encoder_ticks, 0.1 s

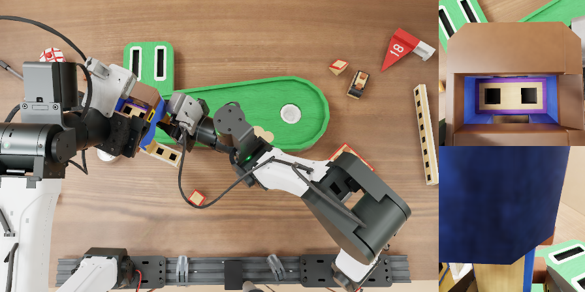R joints 45 108 50 50 -20 -8, 324 151 174, 42 90 -13, 91 -42 8, 43. L joints -3 70 82 -73 16 18, 269 193 282, 45 -30 -84, -44 -90 9, 82. Camera 32 22 907, 28 1 -96, -1 -100 -1
2557,3281,2616,2619,1822,1961,43,2014,2840,2976,1218,2230,2256,82

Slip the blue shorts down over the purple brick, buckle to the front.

2557,3281,2615,2619,1822,1962,30,2013,2835,2948,1241,2229,2248,69
